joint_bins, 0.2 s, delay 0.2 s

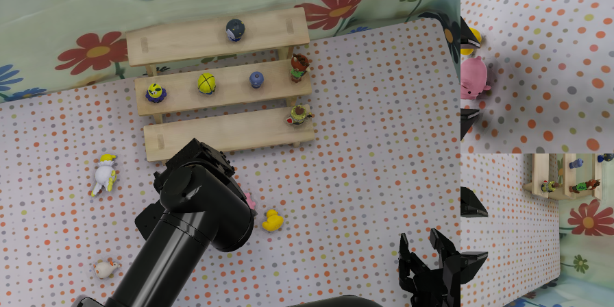R joints 15 -75 70 -124 -45 -28 -58, 230 -274 158, 82 -1 -58, -1 -100 1, 40. L joints -18 1 -43 -71 149 -60 63, 361 -17 26, -12 -38 -92, 88 38 -27, 67. Camera 155 35 1196, 24 -4 -97, -17 -99 0

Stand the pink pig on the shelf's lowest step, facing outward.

128 128 128 128 128 128 128 96 123 134 118 126 148 124 118 91
